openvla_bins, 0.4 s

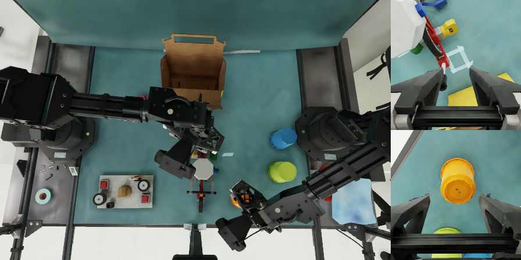R 165 226 665, 0 20 98, -65 -75 15, 65. L -11 23 605, -9 25 97, -89 -46 4, 34. Camera 784, 0 -21 -98

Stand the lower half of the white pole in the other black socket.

124 129 130 129 130 127 254 142 124 135 135 128 114 131
